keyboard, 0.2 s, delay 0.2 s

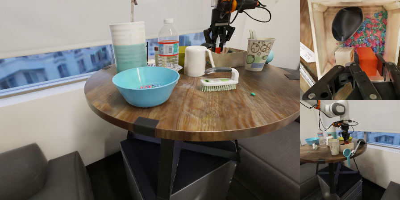R 300 130 705, 3 100 -3, -99 2 -16, 29. Camera 193, -3 47 88, 100 6 0

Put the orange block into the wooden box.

> w1 x29
